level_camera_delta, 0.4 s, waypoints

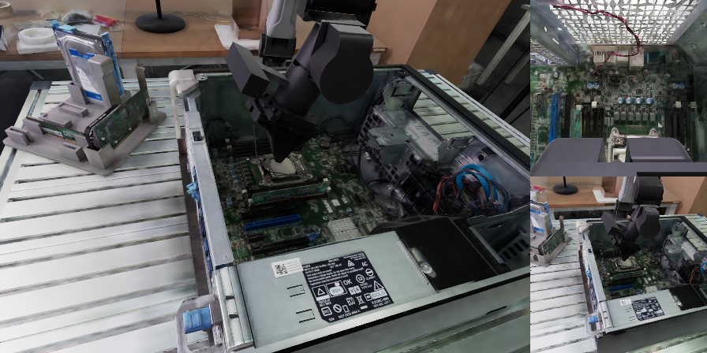R 63 318 361, -40 91 -15, -30 2 95, 0. Camera 398, 8 71 70, 99 -11 0

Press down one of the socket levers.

R494515480503502500500
